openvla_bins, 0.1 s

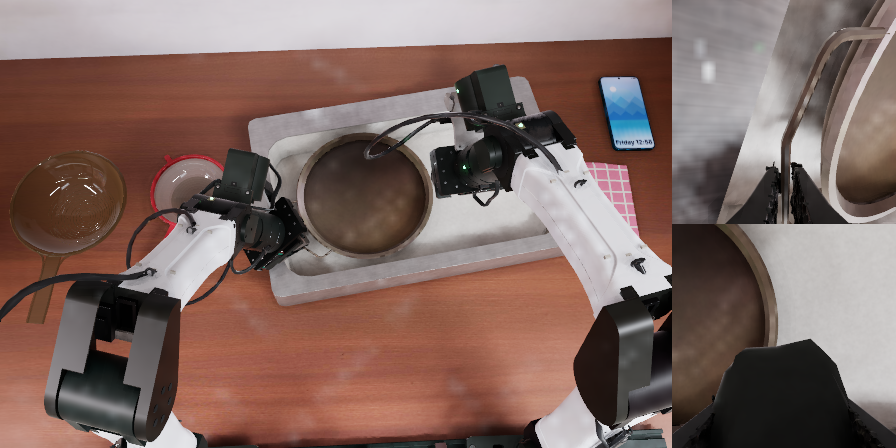R 176 -71 845, -11 6 99, 98 -14 12, 47. L -57 28 911, 48 15 86, 72 -62 -30, 4. Camera 909, -1 -38 -93

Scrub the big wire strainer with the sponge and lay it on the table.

139 125 131 132 131 132 16 128 126 119 128 128 128 0
